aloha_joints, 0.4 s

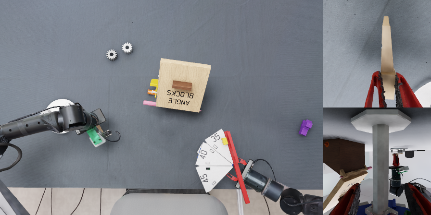R joints -34 99 -42 -8 24 124, 181 -211 94, 49 80 -34, -85 52 -1, 47. L joints -18 129 -54 25 84 76, 338 260 58, 0 0 -100, -46 89 0, 15. Camera 279 0 995, 11 1 -99, -2 -100 -1
[-0.310, 2.246, -0.947, 0.435, 1.458, 1.325, 0.16, -0.588, 1.733, -0.738, -0.144, 0.422, 2.170, 0.48]

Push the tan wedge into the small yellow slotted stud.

[-0.310, 2.246, -0.947, 0.435, 1.458, 1.325, 0.00, -0.599, 1.718, -0.742, -0.193, 0.438, 2.214, 0.49]
